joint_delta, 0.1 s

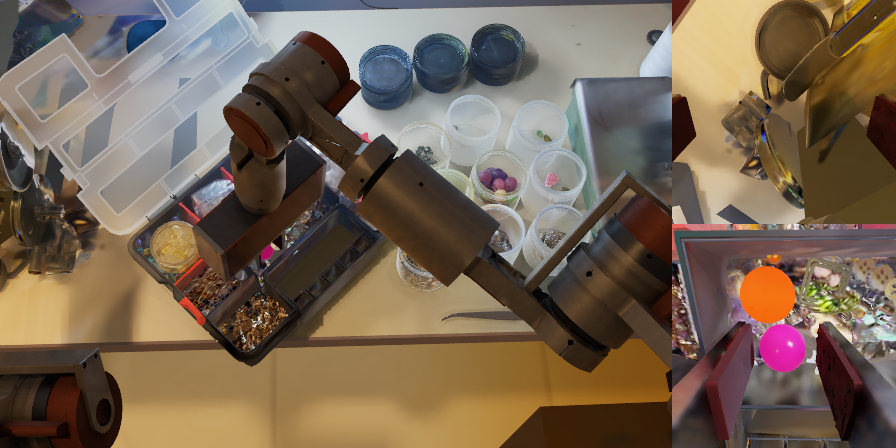R joints 159 -115 -139 -37 39 97 5, 463 80 57, 3 5 -100, 70 -71 -2, 31. L joints -120 -107 85 -103 23 131 -127, 473 414 116, -1 0 -100, 68 73 -1, 84. Camera 63 5 986, 42 -1 -91, -3 -100 0

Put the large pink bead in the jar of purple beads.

R500500500500500500500498
